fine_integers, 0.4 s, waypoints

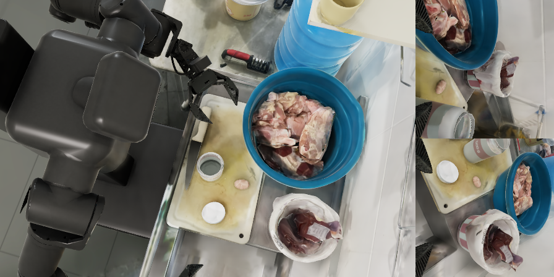R 355 -290 257, 33 65 -68, 91 -42 5, 95. L 269 152 195, 73 -56 -39, -61 -79 0, 95. Camera 300 -208 1314, -6 25 -97, 97 25 0
35459,-29029,25726,-21477,-14098,-9672,9460,26946,15243,19476,22339,-7560,14743,9460

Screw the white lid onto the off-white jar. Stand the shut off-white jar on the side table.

34832,-27101,26319,-18696,-17212,-7765,9460,20950,8160,15781,21100,-8596,14491,9460
